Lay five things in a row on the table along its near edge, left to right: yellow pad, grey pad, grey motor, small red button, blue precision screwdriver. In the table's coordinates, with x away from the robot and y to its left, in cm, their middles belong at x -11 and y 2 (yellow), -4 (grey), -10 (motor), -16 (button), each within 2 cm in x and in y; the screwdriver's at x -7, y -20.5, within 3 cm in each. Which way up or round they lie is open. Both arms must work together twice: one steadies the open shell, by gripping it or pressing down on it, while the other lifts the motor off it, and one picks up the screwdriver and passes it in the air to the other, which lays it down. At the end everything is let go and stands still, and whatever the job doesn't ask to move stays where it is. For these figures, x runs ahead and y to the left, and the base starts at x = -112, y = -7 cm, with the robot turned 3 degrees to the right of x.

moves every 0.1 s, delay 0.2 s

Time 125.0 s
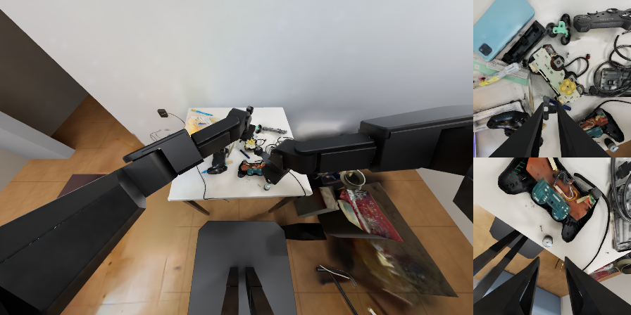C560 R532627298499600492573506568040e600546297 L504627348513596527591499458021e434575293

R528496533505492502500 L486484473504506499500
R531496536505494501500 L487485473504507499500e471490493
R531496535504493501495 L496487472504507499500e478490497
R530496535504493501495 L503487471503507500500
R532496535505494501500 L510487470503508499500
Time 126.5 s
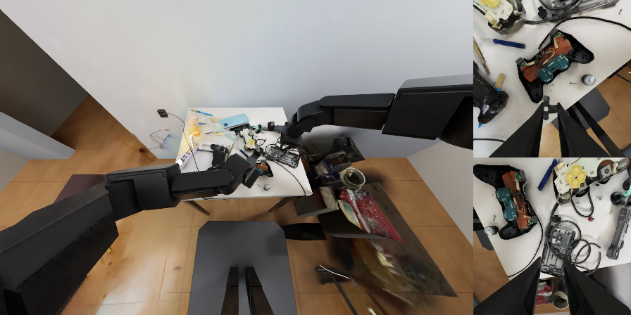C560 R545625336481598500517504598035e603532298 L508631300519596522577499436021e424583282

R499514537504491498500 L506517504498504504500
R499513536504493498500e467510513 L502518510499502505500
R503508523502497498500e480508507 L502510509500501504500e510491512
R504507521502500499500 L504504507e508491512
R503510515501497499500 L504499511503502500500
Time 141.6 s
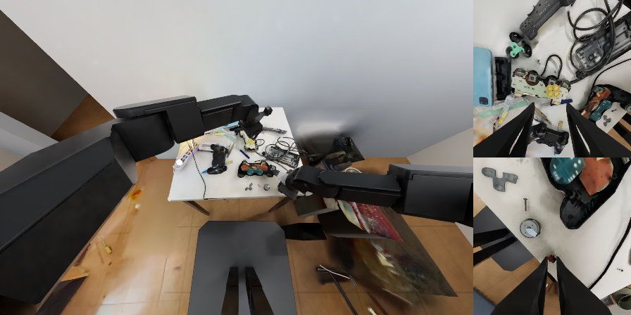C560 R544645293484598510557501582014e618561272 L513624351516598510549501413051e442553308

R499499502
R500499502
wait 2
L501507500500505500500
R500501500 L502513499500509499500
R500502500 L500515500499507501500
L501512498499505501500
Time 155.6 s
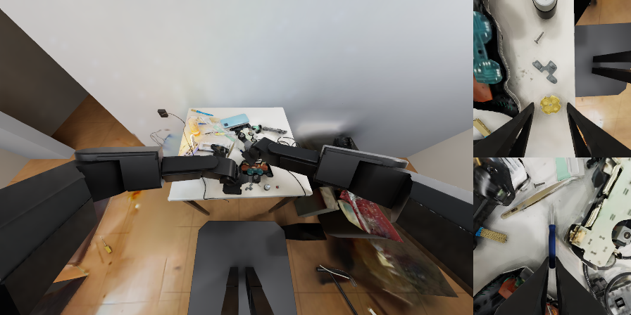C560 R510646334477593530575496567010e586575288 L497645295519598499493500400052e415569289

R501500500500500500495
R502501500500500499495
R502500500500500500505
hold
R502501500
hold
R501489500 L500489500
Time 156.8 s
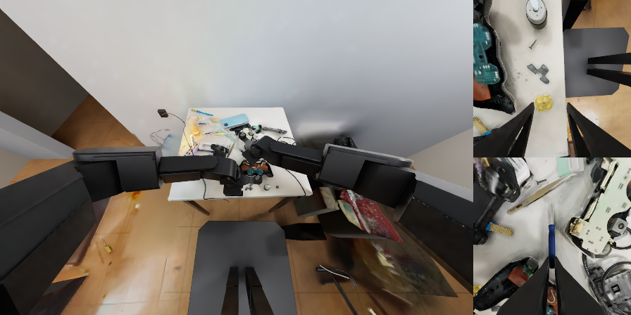C560 R511641331478594527576499565008e588574287 L498641292521598496495497400052e413569289

R500473494498509516500 L495477502494484491500
R503484490496511516500 L496478500493484490500
R505489488496511515500e517517471 L497478503494484490500
R506486489496511516500e517516470 L500479506494484490500
R506485489496512517500 L501480507494483491500
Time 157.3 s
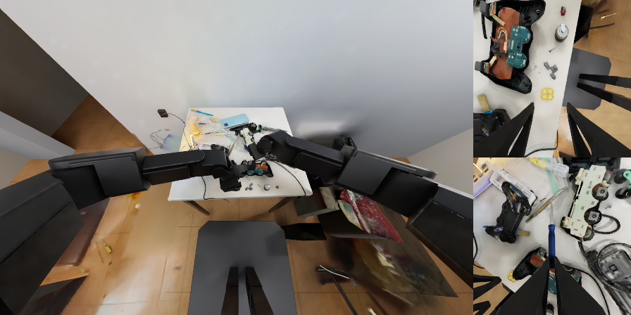C560 R513630329464589527584519551008e597575281 L496633295534594494521486403052e405568283

R509485489497511515500 L501483509494483491495e490508483
R509486488497511515500 L503483509493484490495e491509483
R508485488497511516500 L503485511493483491491
R509486487496512516500 L504484514494483491494
R510486488497512515500 L506483514494483490493
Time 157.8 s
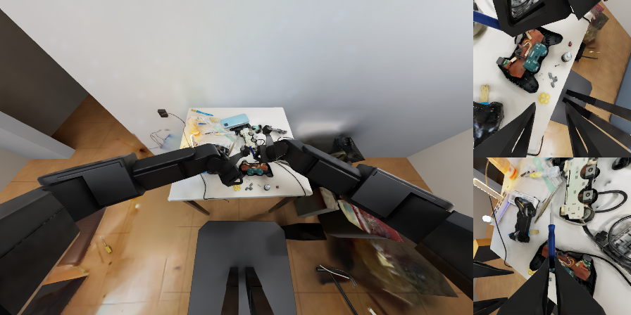C560 R516627322446580528584546531008e604582266 L499626298550586495545469416046e401572277

R510485488497511515500 L508485513494484491500
R510485487497511515500 L509486512494484491494
R511485489497512515500 L514484512494484490500
R510486487497511515500 L515485510494485489500
R511485488498511514500 L515486510495485489500
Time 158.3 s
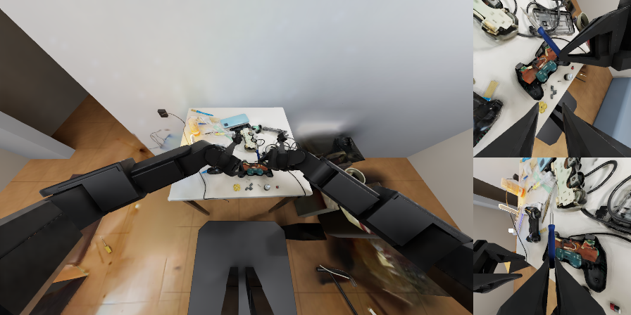C560 R520624315433567534573568508008e609587249 L501622306561579503563453438035e401576272

R508488494499507508500e500506474 L514487511494484490500
R504490499501502503500e499503488 L515487510493484490500
R500490504503501501500 L516486511494484489500
R498490504503500501500 L516487510494485489500e519522485
R498489504503500501500 L510490505497491493500e513515489
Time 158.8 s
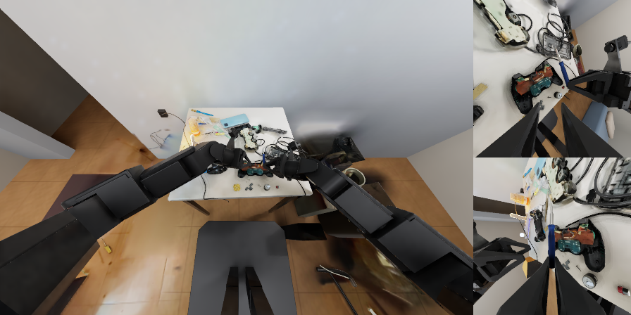C560 R524623311429559538562578495008e610590237 L508618312570570514569437464034e407584268

R498490503 L510491505497492494500
R498492503 L507491509497490494500
R498495502 L511489508497490493500
R499497501 L507493502497494495500
R500497501 L505493503498496496500
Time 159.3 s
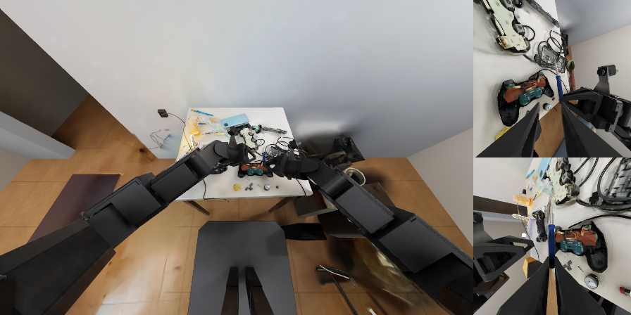C560 R523621311429558539562579496008e610590237 L513616316574563524567428482034e413591263

L503493506498494496500
L507492506497493495500
L507493504497493495500
L505493505498493495500
L502494503498496496500
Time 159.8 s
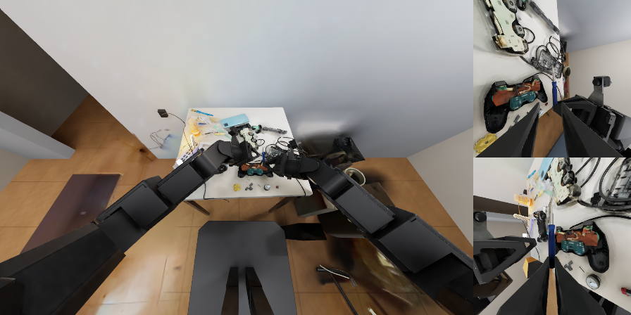C560 R523620311428558539562579497008e610590236 L516615318574560528565424493034e418595261

L501495501
L499496502
L499496502
L499495502
L499495502
L500496501
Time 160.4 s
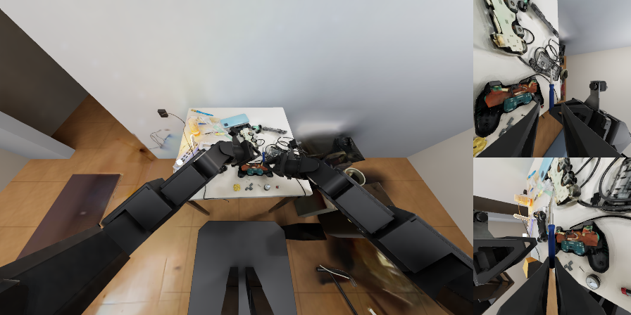C560 R523620311428558539562579497008e610590236 L517614318575559531562422497034e421596260

L500497500
L500498500
L500498500
L500498500
hold
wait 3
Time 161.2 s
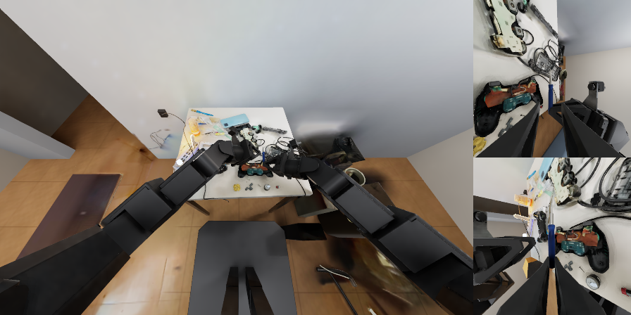C560 R523620311428558540562579497008e610590237 L517614318575558531562421497034e421597260

L507505503
L512509505
L515513505
L511513506
L508512504
L507510504
L506509505
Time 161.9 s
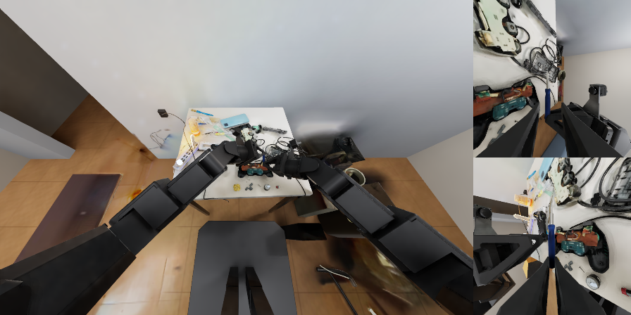C560 R523620311428558540562579497008e610590237 L521616320576557531560420498034e425598260

L506508505
L506508506
L507507506
L504505506
L502502505
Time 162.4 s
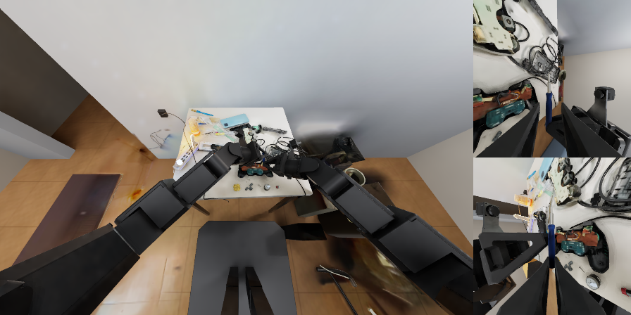C560 R523620311428558540562579497008e610590237 L524619320576557530560420499034e427599260

L500500506502500502500
L500500505502500502500
L500500505
L501500505
L500501504
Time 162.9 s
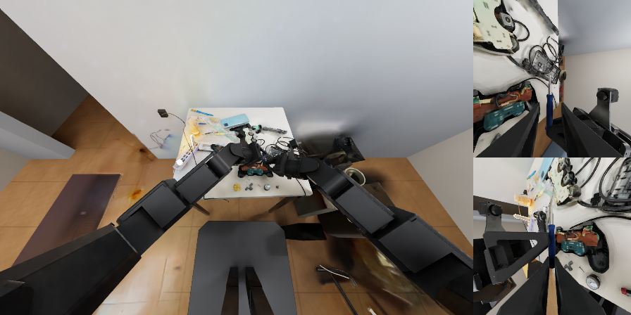C560 R523620311428558540562579497008e610590237 L525619321576557531560420499034e428599261

L500501502
hold
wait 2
L502501501
L503502500
L503501500500500500495
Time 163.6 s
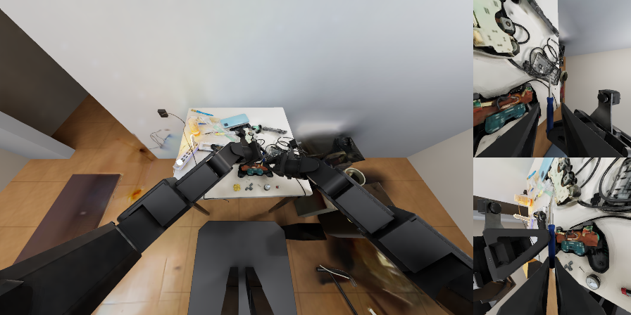C560 R523620311428558540562579497008e610590237 L525620322575558531561421498034e428598262

L501500500500500500495
L500500500500500500490
L500500500500500500490
L499500500500500500490
L499500500500500500490
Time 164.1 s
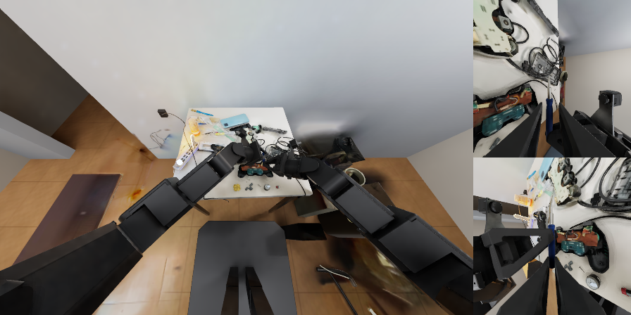C560 R523620311428558540562579497008e610590237 L526620322575558531561421498023e429598262

L499500500500500500491
L500499499500500500493
L500499499500500500494
L500499499501501500495
L500500499500501500495
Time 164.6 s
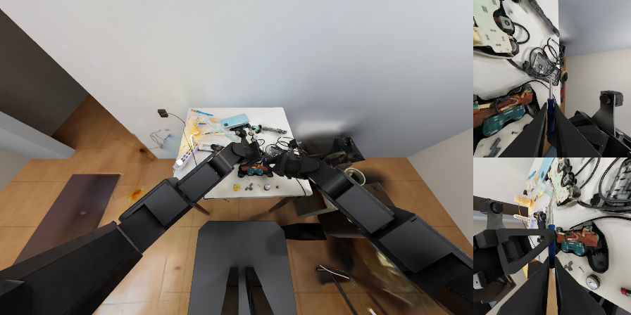C560 R523620311429558540562579497008e610590237 L526620322575558531562421498011e429598262

L499500500500500500505
hold
hold
hold
R500501500500500500520
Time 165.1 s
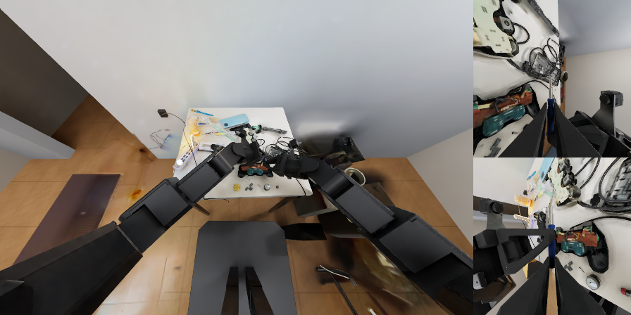C560 R523620311429558540562579497008e610590237 L526620322575558531562421498011e429598262

R500500500500500500520
R500501500500500500514
hold
hold
hold
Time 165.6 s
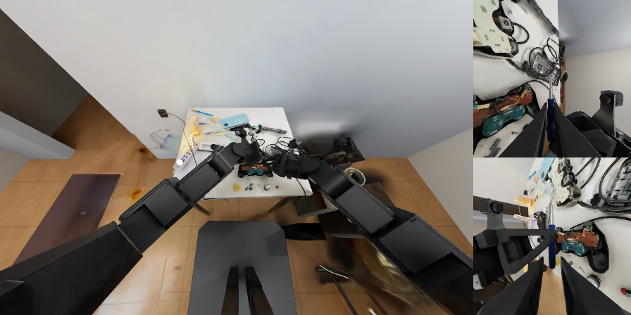C560 R523620311428557540562579497027e611589236 L526620322575558531562421497011e429598262

hold
R513493495
R525486490500500499500
R534481486
R523487488
R522494493501498496500 L503500498502504501500
R529497496501497494500 L507501495504508503500
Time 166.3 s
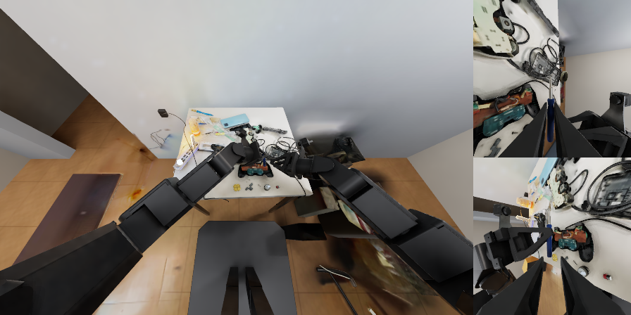C560 R532616309430558541563578497027e617584233 L526620322575558531562421497011e429598262

R541500497501498491500 L507503496506510505500
R532501499501500493500 L502504500504506504500
R527503498500500494500e512486490 L499507500503506505500
R532503497500499494500e513483489 L501507498504508505500
R541503498501499492500 L503506498505509505500
